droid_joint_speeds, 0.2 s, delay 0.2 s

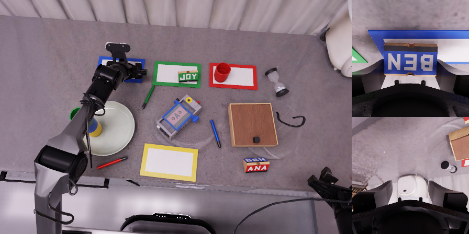R joints -34 48 -44 8 42 -10, 223 -429 193, 67 -38 -64, 49 87 -1, 66. L joints -14 139 -123 11 41 -19, 613 172 36, 64 -2 -77, 3 100 -1, 72. Camera 152 -26 762, 35 1 -94, 5 -100 1

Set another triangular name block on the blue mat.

[0.00, 0.00, 0.00, 0.01, 0.00, 0.00, 0.21, -0.01, 0.00, -0.01, -0.01, -0.02, 0.00, 0.57]
